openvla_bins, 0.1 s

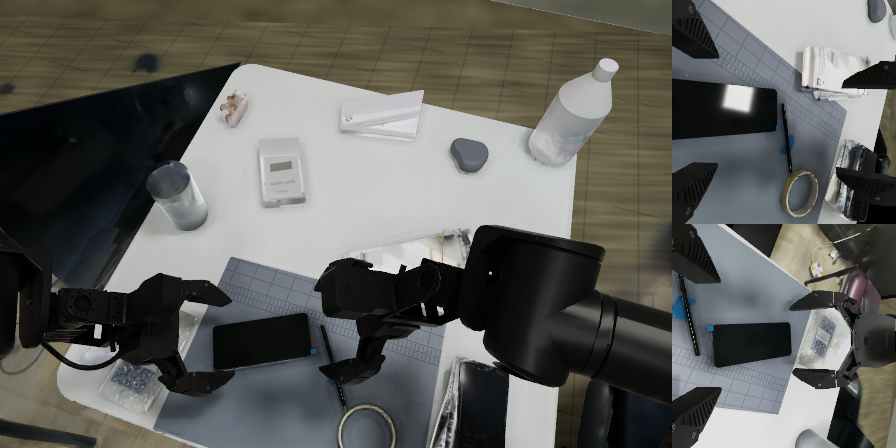R -28 158 645, -60 40 69, -8 -89 44, 108. L -158 183 694, 64 27 72, 15 88 -46, 108. Camera 759, 0 -46 -89

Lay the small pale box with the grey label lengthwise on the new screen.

127 129 128 128 128 128 255 129 122 129 129 127 121 255
